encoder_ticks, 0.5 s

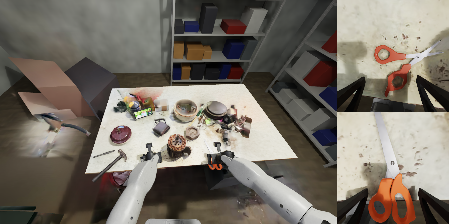R joints -9 -40 43 83 -71 -39 -32, 499 -273 28, 34 1 -94, 5 -100 0, 89. L joints -3 10 -18 -84 53 46 -47, 489 168 27, 33 9 -94, 25 -97 -1, 89. Torso joints -30. Base. Camera 156 61 925, 65 0 -76, 1 -100 1
1943,1588,2541,2995,1236,1602,1688,89,2013,2160,1838,1094,2649,2567,1509,89,-30,0,0,2048

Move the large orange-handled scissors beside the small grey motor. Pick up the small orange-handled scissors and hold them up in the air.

1921,1585,2581,2970,1224,1626,1704,89,2019,2160,1832,1113,2643,2553,1522,89,-30,0,0,2048
